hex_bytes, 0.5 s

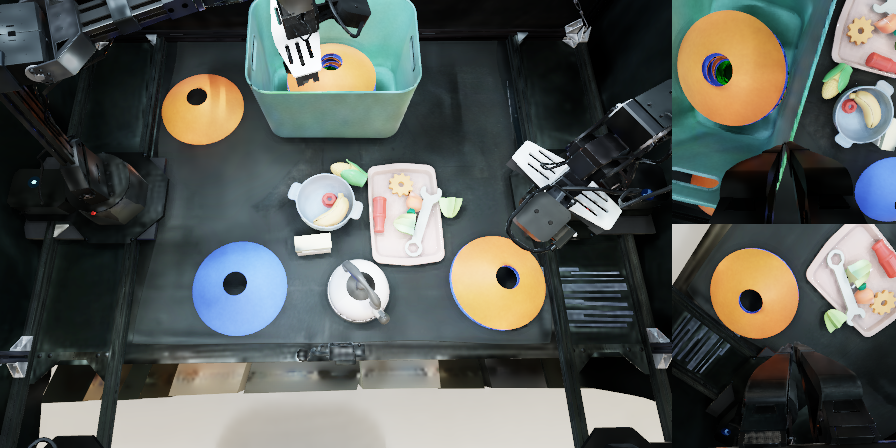R 300 589 202, -13 98 -14, -71 0 70, 0. L -52 579 453, 10 99 4, 27 1 -96, 0. Camera 814, 1 95 31, 100 -1 0

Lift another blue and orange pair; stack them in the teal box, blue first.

80374E865820808748FFF65DA397C07B48099C3FFF
